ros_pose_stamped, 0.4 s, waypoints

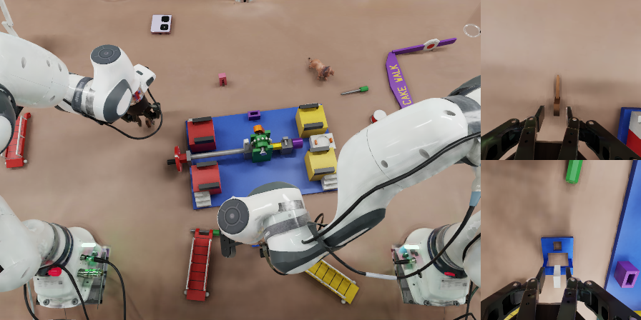R 47 -57 50, 4 -26 -96, 99 15 0, 35. L 416 340 36, -1 0 -100, 16 -99 0, 37. Camera -94 15 1027, 35 1 -94, 1 -100 -1
right_pose: {position: {x: 0.0467, y: -0.0570, z: 0.0495}, orientation: {x: 0.647, y: 0.751, z: -0.088, w: 0.100}}
right_gripper: {position: 0.0349}
left_pose: {position: {x: 0.4158, y: 0.3401, z: 0.0360}, orientation: {x: 0.997, y: 0.082, z: -0.005, w: 0.000}}
left_gripper: {position: 0.0366}

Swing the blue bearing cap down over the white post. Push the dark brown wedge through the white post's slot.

right_pose: {position: {x: 0.0491, y: -0.0583, z: 0.0533}, orientation: {x: 0.648, y: 0.750, z: -0.085, w: 0.102}}
left_pose: {position: {x: 0.4230, y: 0.3405, z: 0.0302}, orientation: {x: 0.997, y: 0.077, z: 0.002, w: 0.000}}
left_gripper: {position: 0.0367}
